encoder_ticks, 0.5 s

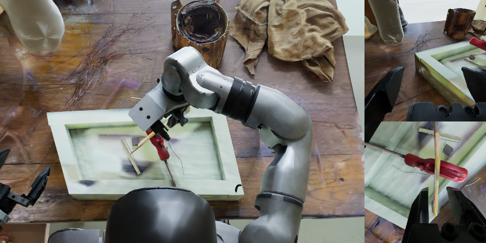R joints -95 -32 67 6 13 28 87, 260 14 126, -16 17 -97, 73 69 0, 25. L joints 13 17 72 -39 -18 46 -83, 166 272 136, 89 -37 -27, -38 -93 4, 81. Camera -3 -7 857, 33 -2 -94, 1 -100 2
972,1681,2806,2122,2197,2366,3035,25,2197,2241,2872,1603,1842,2576,1102,81

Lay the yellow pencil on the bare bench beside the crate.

979,1683,2904,2150,2238,2313,2941,24,2197,2241,2872,1603,1842,2576,1102,81
